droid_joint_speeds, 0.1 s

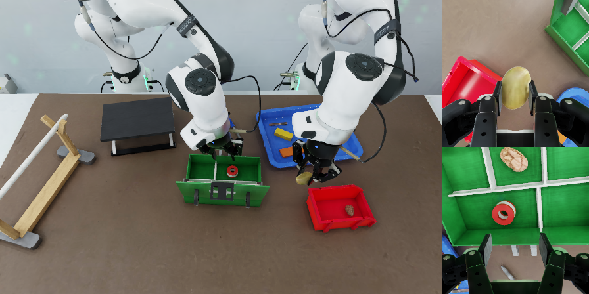R joints 17 22 19 -103 4 126 46, 505 -1 85, -9 18 -98, -20 -97 -16, 60. L joints -35 13 14 -104 -9 125 37, 627 217 162, 11 -10 -99, -76 -65 -2, 32. Camera 1034 -25 847, -60 1 -80, 1 100 1

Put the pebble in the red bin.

[0.03, 0.05, -0.01, 0.07, -0.04, -0.03, -0.01, 0.31, 0.11, 0.11, 0.19, -0.27, -0.06, 0.56, -0.92, 1.00]
